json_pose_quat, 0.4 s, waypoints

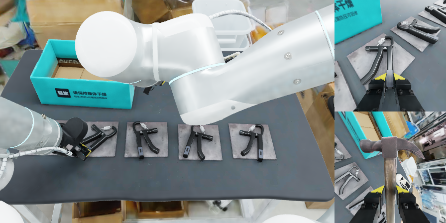R 744 -23 281, 64 -23 -74, 59 -47 65, 26. L 644 241 21, 32 -30 -90, -68 -73 0, 16. Camera 141 -4 849, 63 -3 -77, -2 -100 2
{"right": {"position": [0.744, -0.023, 0.281], "rotation": [0.267, 0.823, 0.438, 0.244], "gripper": 0.026}, "left": {"position": [0.644, 0.241, 0.021], "rotation": [0.082, 0.906, -0.357, 0.209], "gripper": 0.016}}

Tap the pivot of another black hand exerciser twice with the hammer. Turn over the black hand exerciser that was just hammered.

{"right": {"position": [0.754, -0.039, 0.320], "rotation": [0.247, 0.847, 0.406, 0.236], "gripper": 0.000}, "left": {"gripper": 0.000}}
